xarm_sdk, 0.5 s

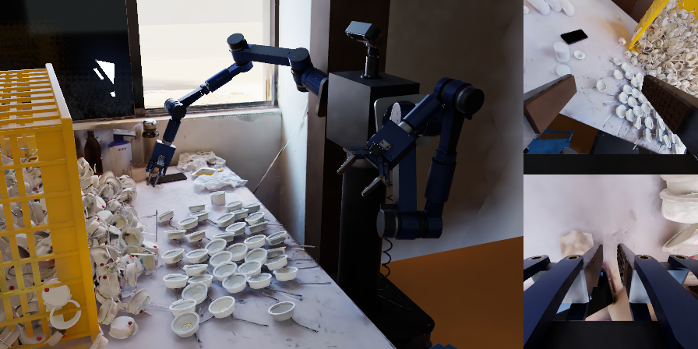R 635 -573 21, 40 -4 -92, 91 -9 40, 18. L 310 528 369, 76 0 -65, 34 -85 40, 75. Camera 933 1618 845, -32 -88 -34, -94 34 0
right.set_servo_cartesian([635.5, -573.0, 20.6, 156.4, -0.2, 84.5])
right.set_gripper_position(200)
left.set_servo_cartesian([309.9, 528.0, 368.9, 148.1, -40.0, 43.7])
left.set_gripper_position(846)

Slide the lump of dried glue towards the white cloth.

right.set_servo_cartesian([624.3, -567.8, 20.8, 156.4, -0.3, 80.2])
right.set_gripper_position(197)
